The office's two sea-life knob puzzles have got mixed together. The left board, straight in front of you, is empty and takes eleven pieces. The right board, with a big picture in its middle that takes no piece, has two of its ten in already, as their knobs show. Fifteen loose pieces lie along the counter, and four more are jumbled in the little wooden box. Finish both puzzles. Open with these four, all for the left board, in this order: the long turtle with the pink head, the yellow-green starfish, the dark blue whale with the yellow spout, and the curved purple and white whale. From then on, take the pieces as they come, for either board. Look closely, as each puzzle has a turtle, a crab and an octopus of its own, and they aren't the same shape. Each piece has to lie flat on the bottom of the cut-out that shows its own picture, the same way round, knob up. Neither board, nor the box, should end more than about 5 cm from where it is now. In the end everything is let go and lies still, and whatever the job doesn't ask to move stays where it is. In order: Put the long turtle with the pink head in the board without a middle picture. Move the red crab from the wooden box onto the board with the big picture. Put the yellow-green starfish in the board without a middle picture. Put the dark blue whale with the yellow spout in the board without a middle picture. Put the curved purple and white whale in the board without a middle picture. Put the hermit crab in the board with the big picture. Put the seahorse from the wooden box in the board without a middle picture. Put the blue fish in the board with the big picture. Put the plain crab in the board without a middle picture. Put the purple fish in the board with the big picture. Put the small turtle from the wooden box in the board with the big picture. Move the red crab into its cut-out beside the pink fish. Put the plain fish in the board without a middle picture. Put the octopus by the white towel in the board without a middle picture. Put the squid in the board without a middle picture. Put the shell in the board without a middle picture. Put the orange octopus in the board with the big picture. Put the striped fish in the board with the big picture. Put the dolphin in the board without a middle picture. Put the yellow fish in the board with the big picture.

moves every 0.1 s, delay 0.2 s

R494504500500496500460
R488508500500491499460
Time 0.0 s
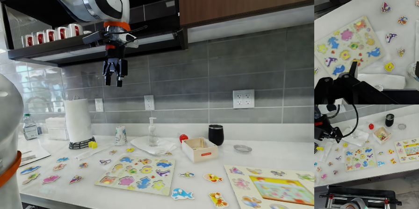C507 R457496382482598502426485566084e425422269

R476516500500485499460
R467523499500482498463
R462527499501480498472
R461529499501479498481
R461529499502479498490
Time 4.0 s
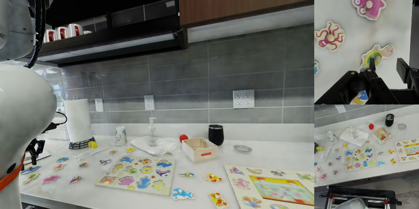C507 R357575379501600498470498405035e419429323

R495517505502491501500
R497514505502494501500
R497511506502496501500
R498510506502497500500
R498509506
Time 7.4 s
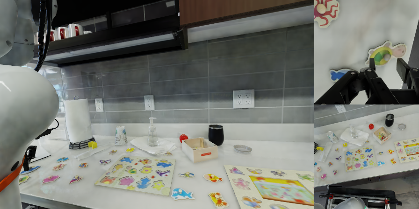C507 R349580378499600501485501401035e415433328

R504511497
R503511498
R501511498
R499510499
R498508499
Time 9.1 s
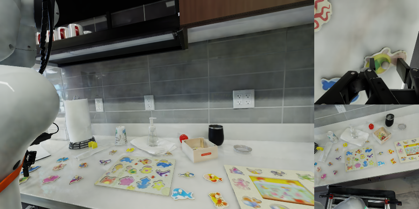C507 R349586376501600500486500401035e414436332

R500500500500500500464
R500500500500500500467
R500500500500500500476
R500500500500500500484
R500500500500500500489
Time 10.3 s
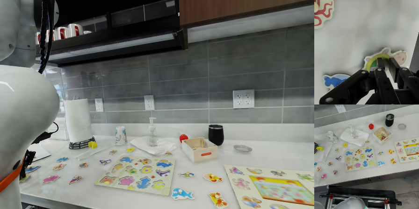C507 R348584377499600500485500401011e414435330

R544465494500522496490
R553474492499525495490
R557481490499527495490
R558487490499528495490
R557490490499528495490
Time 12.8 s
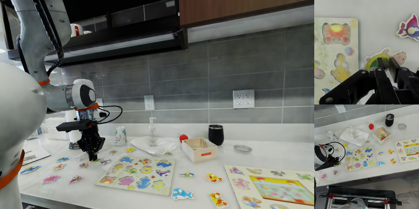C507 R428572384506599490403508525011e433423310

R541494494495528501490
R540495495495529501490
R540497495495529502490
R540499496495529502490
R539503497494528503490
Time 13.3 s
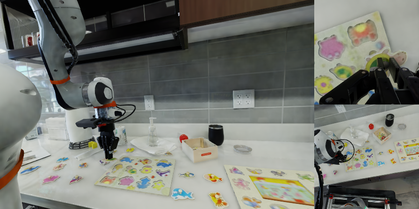C507 R444571384503599487416510554011e437423310

R537506497494528503490
R524506497495520504490
R519510497495518504490
R514512497495517504490
R513514497496517504490
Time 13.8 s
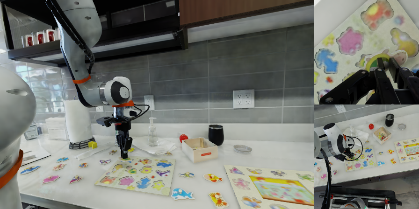C507 R461572385497599485441511580011e442424313

R509511497496513503490
R505512498497512503490
R500512498497511503490
R498512498498510503490
R498512499498509503490
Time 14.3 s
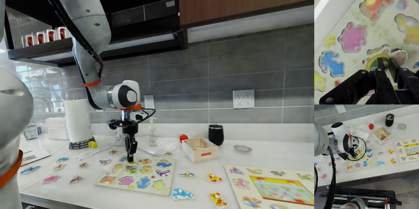C507 R467576384494598483455513588011e445426318

R499511499499508503490
R498511499499506503490
R498512499500504503490
R497510499500502503490
R497507499500502503490
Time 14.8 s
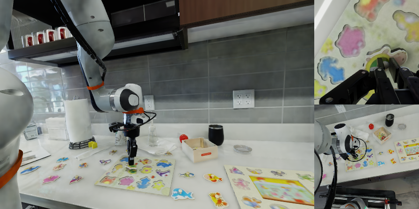C507 R467580384492598482463514592011e446428321

R496504499500501503490
R497502500
R496501499
R496501499
R497501499
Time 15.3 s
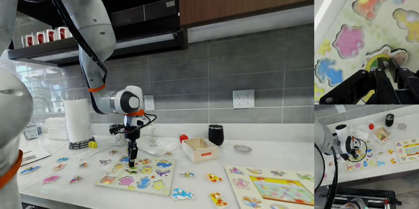C507 R468582384491598482464514592011e447429323

R497501499
R498500499
R498500499
hold
hold
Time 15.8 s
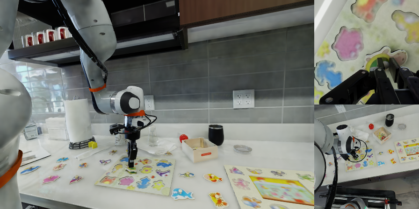C507 R467582384489598482464513592011e447429323

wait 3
R500501499
R501502499
R501504499
R501505499
R501504501
R502503503
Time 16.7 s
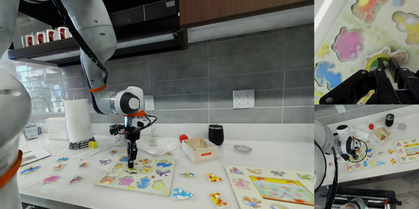C507 R467583384489598482464513592011e448429324

R503502505
R503501505
R503501505
R503501505
R503501504500500499514
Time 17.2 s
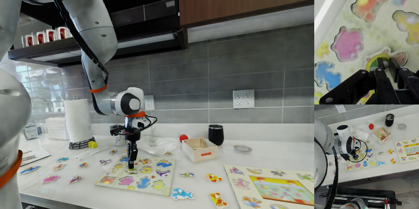C507 R467583384489598482464513592011e448430324

R502501503500500499508
R502501502500500499508
R502501502
R502501502
R502500502
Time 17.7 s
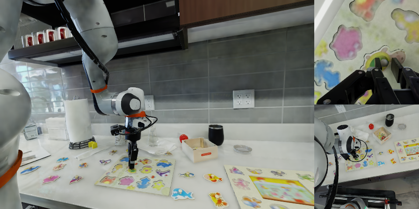C507 R467584385489598482464513592019e448430325

hold
hold
hold
hold
R501500499500500500512
R501499499500500500512
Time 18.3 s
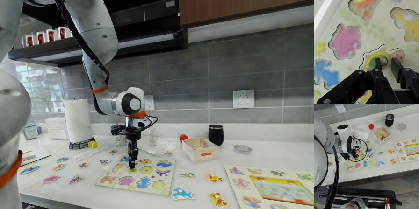C507 R467584385489598482464513592019e448430325

R500499499500500500509
R500499500
hold
hold
R500497500
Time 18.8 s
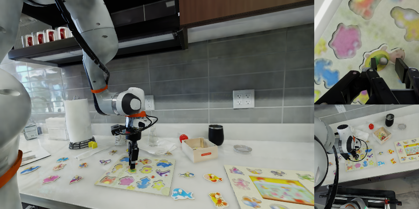C507 R468584386489598482464513592031e448430325

R500495499
R500489499
R499483499
R506473501500499500500
R513465503500498499500
R524465507501496499500
R532468510502494499500
R537475512502493500500
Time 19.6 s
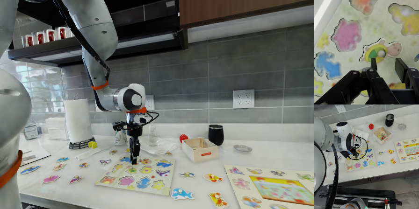C507 R470578387490598482463513592031e448429323

R540481512502492500500
R542485513502492500500
R542488514502492500500
R542492516501492500500
R543494517501492501500
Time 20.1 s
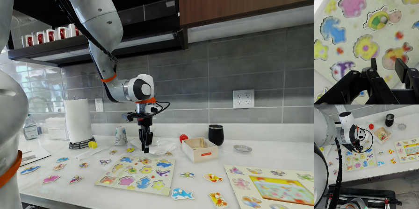C507 R485569393494599486457510590031e449428320

R543495518501491501500
R543495518501491501500
R544494519501491501500
R543494519501492501500
R544494519502492501500
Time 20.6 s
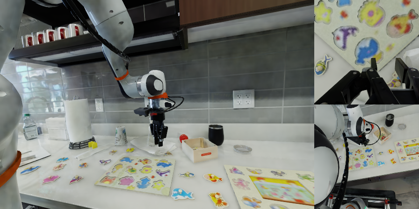C507 R501566399497599489449508586031e454431323

R543494519502492501500
R543495519502491501500
R543495520502491501500
R543495520502492501500
R543495520502492501500
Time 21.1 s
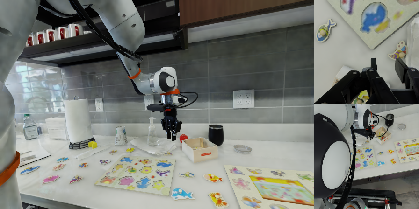C507 R516563405499600492443506582031e459434327

R543495521502492502500
R543494521502492502500
R542495522502492503500
R538496521503492503500
R529498518503494503500
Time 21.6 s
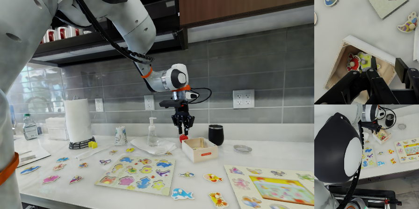C507 R534559412502600494435505576031e465440332

R523499517503494504500
R517500515503495504500
R514499514503495504500
R512500513503496504500
R509500511503497504500
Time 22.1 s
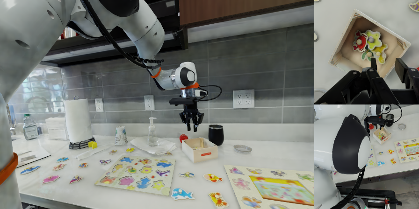C507 R546557416503600496430505572031e471446335

R505501509502497504500
R504501508502497504500
R503501508503497504500
R504500508503497504500
R505500507503497505500
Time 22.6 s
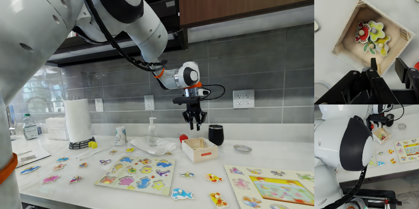C507 R550556419504600497429505570031e473449336

R503500506503497505500
R501501505503498505500
R498502504502498504500
R496502504502498504500
R495502504502498504500
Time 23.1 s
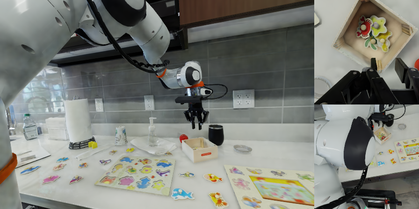C507 R552556420503600498427504569031e474450337

R496501503502499504500
R497501502502499503500
hold
hold
hold
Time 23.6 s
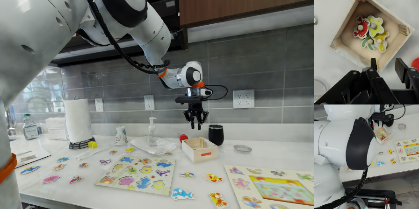C507 R551556421501600499426501568031e475451337

hold
hold
hold
hold
hold
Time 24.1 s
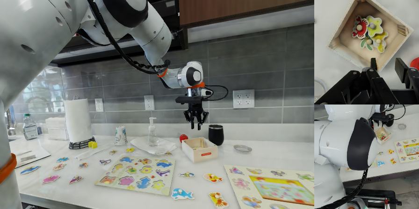C507 R551556421500600500426500567031e476451336

R500503496500495500493
R500506492501489500493
R500509489502483500494
R499510486503478500500
R499511485504476500500
R498510485504475499500
R497508484504474499500
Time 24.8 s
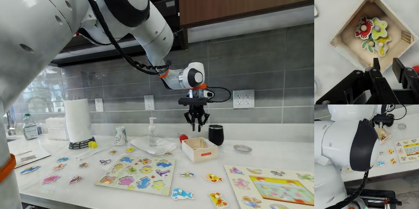C507 R551558419498600500417499556023e477451336

R496507484505474499500
R495505483505473499500
R495504483505473499500
R495504482504473499500
R494504483504474499500
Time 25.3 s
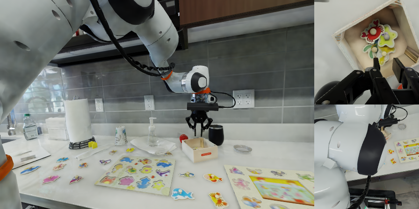C507 R552563415495600503404495526023e480450332

R494504483504474499500
R495505483504474499500
R496505483504476499500
R496505483503478499500
R498510486502485498500
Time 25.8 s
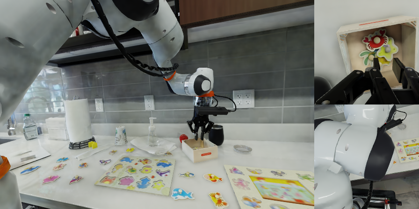C507 R551567409490599505401491489023e483450329

R499515490502491497500
R501521493501496497500
R502525496501498497500
R502520497501499497500
R504519498501499497500
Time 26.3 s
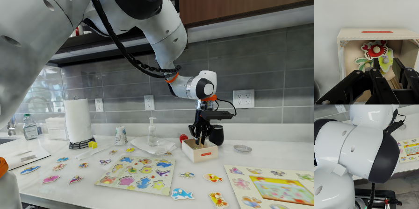C507 R551571406488599505404490474023e484450327

R505517497501499496500
R505516498501499496500
R505512498501499496500
R505511498501499497500
R505510497501499496500
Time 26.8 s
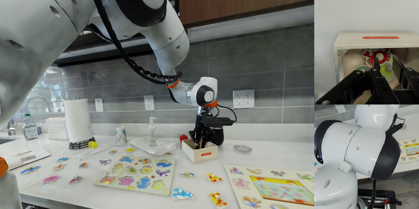C507 R551578405488599506404490474023e486453328

R505507498501499496500
R504508499501499496500
R503509499500499497500
R503509499500499497500
R503509499500499496500
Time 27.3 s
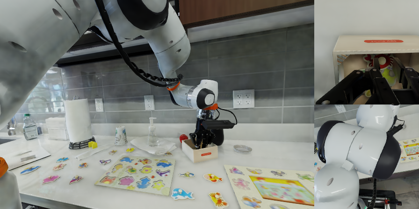C507 R551581405488599506404490473023e487455328

R504506500501499496500
R505504500501499496500
R504503500500499496500
R504502500500499496500
R504502500500499496500
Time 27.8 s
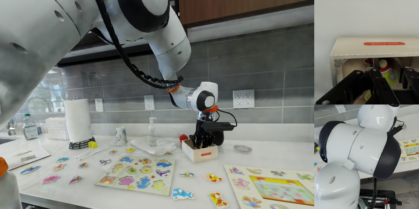C507 R551583405488599506404490474023e488455329

R502502499500500497500
hold
R499501498
hold
R499498499
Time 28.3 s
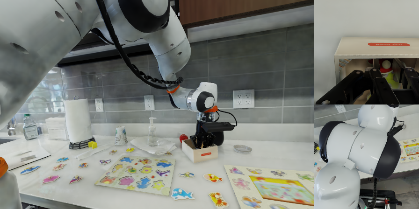C507 R552584405490599506404492472023e488456329

R499498499
R499498499
R500498499
R500498499
R500498499
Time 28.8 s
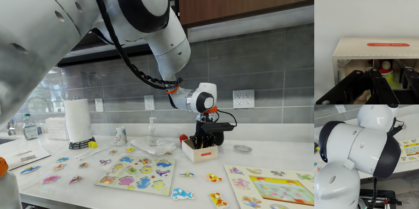C507 R552584405491599506404493473023e488456329

R500498499
R500498499
R500498499
R499499498
hold
hold
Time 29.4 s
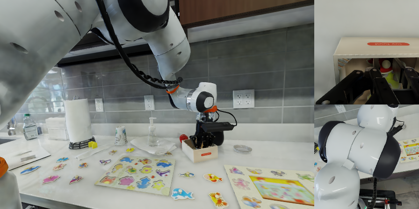C507 R552583405491599506404493473023e488455329

hold
hold
hold
hold
R500500500500499500476
R500500500500499500476
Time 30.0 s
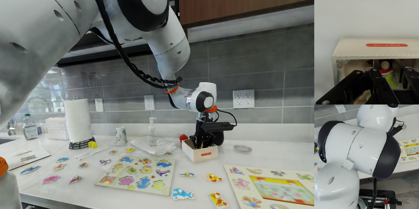C507 R552583405491599506404493473023e487455329

R500501500500499500479
R500501500500500500487
R501497501500500500487
R501493501500500500487
R501485502
R501479503
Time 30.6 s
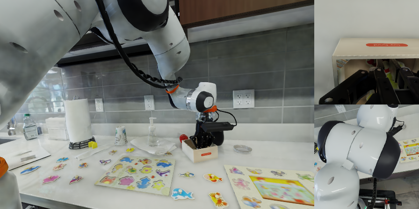C507 R552583405491599506404493473013e487455329

R501474503
R500472503
R500471503
R500472504
R501472505
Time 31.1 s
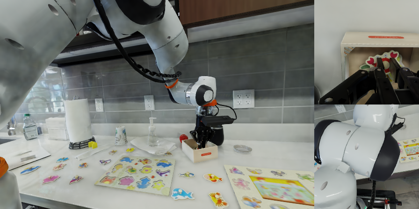C507 R553576406492600506404494472013e485452327

R501473506
R510472502499500501490
R518471497498501501490
R530478491496501500490
R538485486494500499490
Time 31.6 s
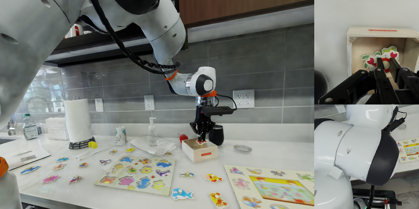C507 R554565406493600506404495472013e483448326

R544493485494500498490
R546500486494500498490
R547507488494500499490
R548512489494499499490
R548518490494499499490
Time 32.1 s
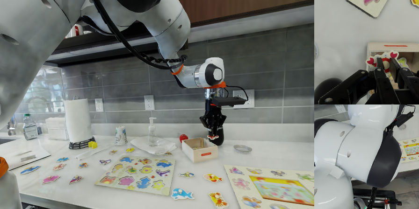C507 R567558399497600499404497474013e485449326

R547523490494499499490
R541533493495498499490
R536541495495498499490
R527547498495498499490
R520547501495498498490
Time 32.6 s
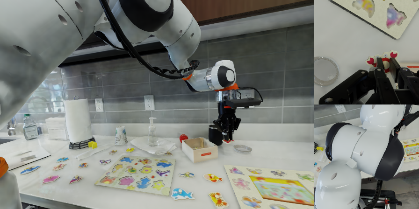C507 R581563392501600491403499475013e490458328

R515539503496498498490
R512533506497499498490
R511528508497500498490
R510525507498500497490
R509523507
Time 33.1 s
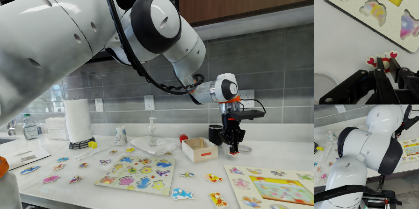C507 R585576390503599484404499473013e494468332

R508521506
R508517506
R508516505
R508516505
R507516505
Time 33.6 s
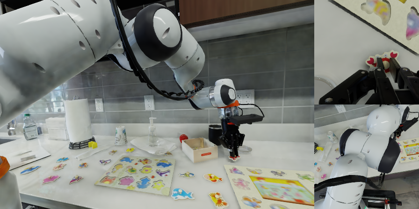C507 R586581391504598482404499472013e495471334

R507516505
R507516505
R507514506
R507512506
R507510506501501499517
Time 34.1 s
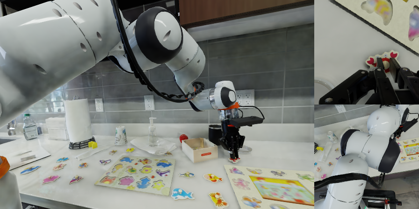C507 R586583391505598482404499472013e495473334

R507509505501501499517
R507509505501501499517
R506508504501501500509
R504506503
R503503502
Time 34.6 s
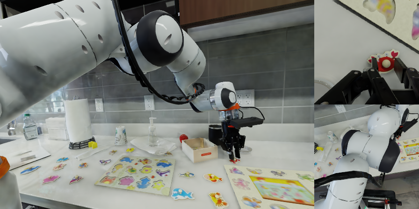C507 R587585391505598483404500473029e496474334

hold
hold
R498499498
R497499498
R496499499
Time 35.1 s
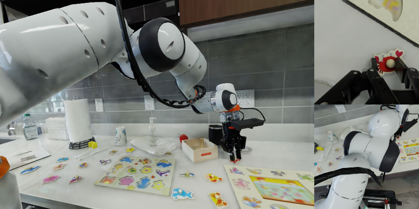C507 R588586392506598483404501473030e496477335

R496499499
R496499500
R496499500
R496499500
R497499499
R497499499
R498499499
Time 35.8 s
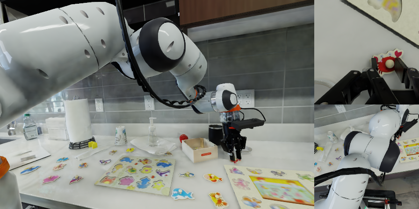C507 R588586392505598483404501474030e496477335

R498498499
R498496499
R499494500
R499488500
R500482500
R498471501501505500500
